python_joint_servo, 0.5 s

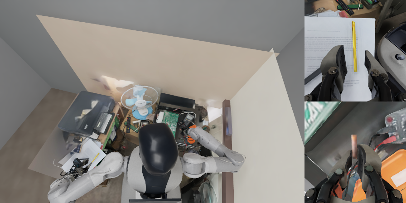R joints -58 -1 28 -122 -18 2 40, 354 -292 92, 40 29 -87, 58 -82 -1, 8. L joints 15 36 54 -80 75 -30 75, 58 531 174, 73 -52 -44, -57 -82 1, 29. Camera -111 16 1399, 53 -1 -85, -1 -100 0
right.servo_j([-1.012, -0.019, 0.483, -2.124, -0.318, 0.042, 0.690])
right.gripper.move(0.008)
left.servo_j([0.257, 0.630, 0.942, -1.402, 1.304, -0.532, 1.310])
left.gripper.move(0.029)

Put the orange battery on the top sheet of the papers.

right.servo_j([-0.858, -0.015, 0.633, -2.271, -0.158, -0.028, 0.904])
right.gripper.move(0.000)
left.servo_j([0.358, 0.651, 0.648, -1.761, 1.176, -0.625, 0.966])
left.gripper.move(0.030)
